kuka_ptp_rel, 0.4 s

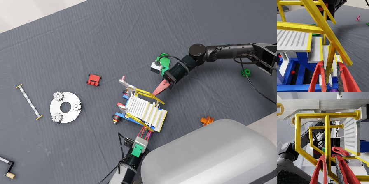R joints 10 138 -83 78 -50 -22, 342 -62 180, -28 96 1, -1 0 -100, 14. L joints 23 135 -32 124 51 -61, 240 23 132, 58 -77 -27, -80 -61 1, 13. Camera 217 68 923, 21 -10 -97, -44 -90 0

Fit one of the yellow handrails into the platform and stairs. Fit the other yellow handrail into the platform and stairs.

R: PTP_REL {A1 0.02, A2 -0.51, A3 -3.55, A4 -0.30, A5 -4.60, A6 -0.11}
R: GRIP(13.2)
L: PTP_REL {A1 1.88, A2 -2.71, A3 1.02, A4 2.51, A5 -1.73, A6 -1.64}
L: GRIP(12.2)
